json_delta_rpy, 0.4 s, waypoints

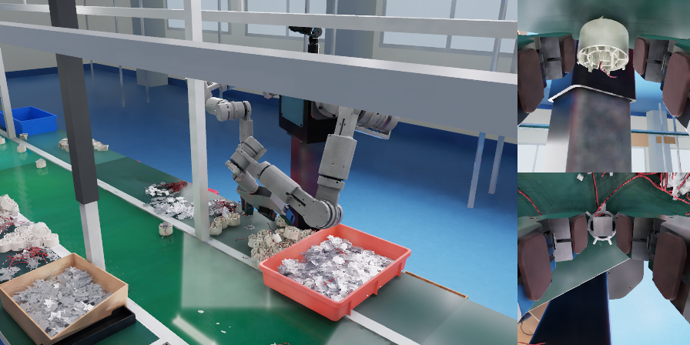R 248 -75 14, -1 -1 -100, -13 -99 1, 40. L 151 80 30, -58 -41 -70, 57 -82 0, 72. Camera 857 1739 889, -32 -88 -34, -94 34 0

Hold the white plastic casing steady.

{"right": {"position": {"x": 0.1, "y": 0.1, "z": -1.6}, "grip": 0.32}, "left": {"rotation": {"roll": 0.0, "pitch": 0.1, "yaw": 0.0}, "grip": 0.64}}
